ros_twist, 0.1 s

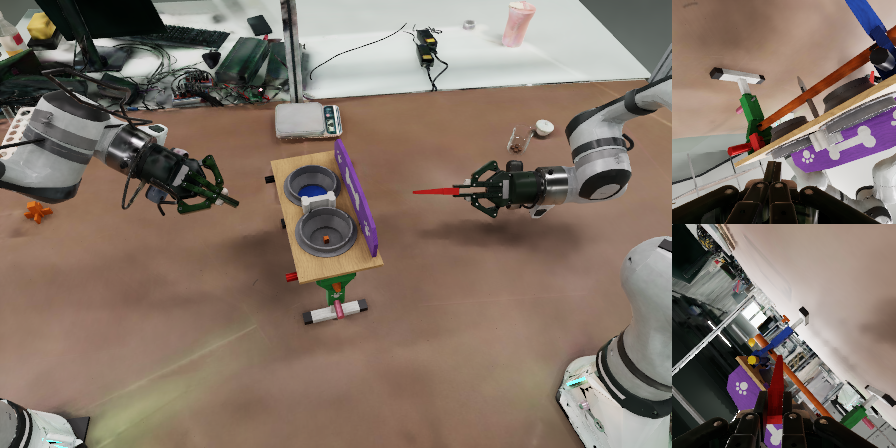R 441 -347 121, 12 99 -8, -66 2 -75, 16. L 357 147 237, -35 -85 -38, 78 -49 38, 0. Camera -202 3 857, 62 -6 -79, -10 -99 0

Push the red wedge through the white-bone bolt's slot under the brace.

right_twist: {linear: {x: 0.002, y: 0.000, z: -0.004}, angular: {x: 0.03, y: -0.02, z: 0.00}}
right_gripper: {position: 0.000}
left_twist: {linear: {x: 0.000, y: 0.000, z: 0.000}, angular: {x: 0.00, y: 0.00, z: 0.00}}
left_gripper: {position: 0.000}
